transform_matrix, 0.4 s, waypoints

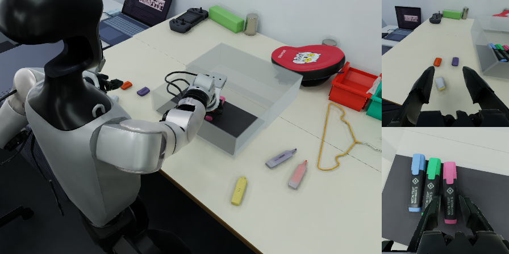R 411 13 22, 56 19 -81, 29 -96 -2, 33. L 237 273 99, 89 21 -40, 23 -97 1, 52. Camera -181 -432 667, 53 48 -70, 68 -74 0
right matrix: 0.778 0.291 0.557 0.411 0.222 -0.956 0.190 0.013 0.588 -0.024 -0.809 0.022; gripper: 0.033
left matrix: 0.390 0.234 0.891 0.237 0.102 -0.972 0.211 0.273 0.915 0.009 -0.403 0.099; gripper: 0.052

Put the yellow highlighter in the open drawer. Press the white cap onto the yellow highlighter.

right matrix: 0.762 0.306 0.570 0.411 0.239 -0.952 0.191 0.016 0.601 -0.010 -0.799 0.024; gripper: 0.032
left matrix: 0.410 0.535 0.739 0.233 0.262 -0.845 0.466 0.257 0.874 0.002 -0.487 0.062; gripper: 0.051
